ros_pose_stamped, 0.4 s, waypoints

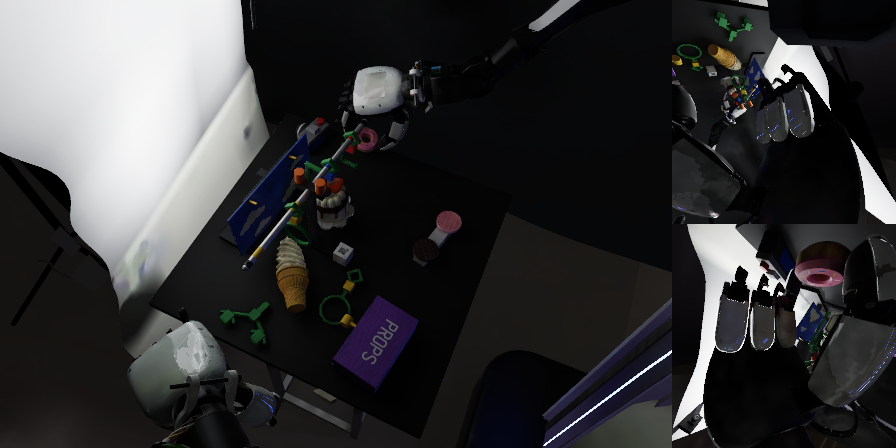R 494 -228 42, 11 47 -88, -98 -12 -18, 49, tips 35 108 72, 37 34 79, 22 74 7, 37 72 -7, 50 71 -23. L 457 319 203, -17 -55 -82, 95 -30 1, 76, tips 21 -122 80, 20 -20 83, 19 -76 9, 34 -74 0, 49 -77 -18. Camera 273 443 832, 21 -50 -84, -92 -40 0
right_pose: {position: {x: 0.4937, y: -0.2284, z: 0.0425}, orientation: {x: -0.741, y: 0.625, z: 0.113, w: 0.220}}
right_gripper: {position: 0.0489}
right_thumb: {thumb_x: 0.0346, thumb_y: 0.1078, thumb_z: 0.0724}
right_index: {index_x: 0.0371, index_y: 0.0342, index_z: 0.0785}
right_middle: {middle_x: 0.0219, middle_y: 0.0743, middle_z: 0.0067}
right_ring: {ring_x: 0.0375, ring_y: 0.0722, ring_z: -0.0066}
right_little: {little_x: 0.0495, little_y: 0.0715, little_z: -0.0225}
left_pose: {position: {x: 0.4566, y: 0.3190, z: 0.2028}, orientation: {x: 0.771, y: 0.561, z: -0.240, w: 0.182}}
left_gripper: {position: 0.0763}
left_thumb: {thumb_x: 0.0206, thumb_y: -0.1222, thumb_z: 0.0803}
left_index: {index_x: 0.0202, index_y: -0.0201, index_z: 0.0832}
left_middle: {middle_x: 0.0190, middle_y: -0.0758, middle_z: 0.0090}
left_ring: {ring_x: 0.0344, ring_y: -0.0743, ring_z: 0.0002}
left_little: {little_x: 0.0488, little_y: -0.0773, little_z: -0.0182}

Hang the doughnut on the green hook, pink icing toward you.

right_pose: {position: {x: 0.4749, y: -0.2446, z: 0.0496}, orientation: {x: -0.805, y: 0.552, z: -0.004, w: 0.217}}
right_gripper: {position: 0.0012}
right_thumb: {thumb_x: 0.0346, thumb_y: 0.1079, thumb_z: 0.0724}
left_pose: {position: {x: 0.4565, y: 0.3190, z: 0.2026}, orientation: {x: 0.771, y: 0.561, z: -0.240, w: 0.181}}
left_gripper: {position: 0.0813}
left_thumb: {thumb_x: 0.0207, thumb_y: -0.1215, thumb_z: 0.0804}
left_index: {index_x: 0.0204, index_y: -0.0210, index_z: 0.0832}
left_little: {little_x: 0.0488, little_y: -0.0773, little_z: -0.0183}
